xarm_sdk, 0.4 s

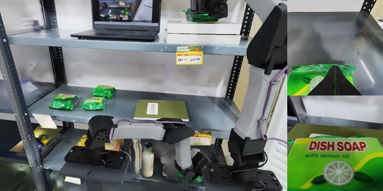R 396 -101 475, 87 19 -46, 22 -97 1, 84. L 374 -155 -292, 84 -15 -52, -13 -99 6, 0. Camera -458 0 498, 90 14 -42, 16 -99 2
right.set_servo_cartesian([396.3, -100.5, 475.1, 179.0, -62.5, 13.8])
right.set_gripper_position(800)
left.set_servo_cartesian([374.3, -154.8, -292.3, 172.9, -58.5, -1.7])
left.set_gripper_position(0)

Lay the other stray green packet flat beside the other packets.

right.set_servo_cartesian([398.9, -99.3, 479.6, 179.6, -63.8, 13.2])
right.set_gripper_position(411)
left.set_servo_cartesian([359.2, -144.2, -315.8, 177.9, -54.1, -7.7])
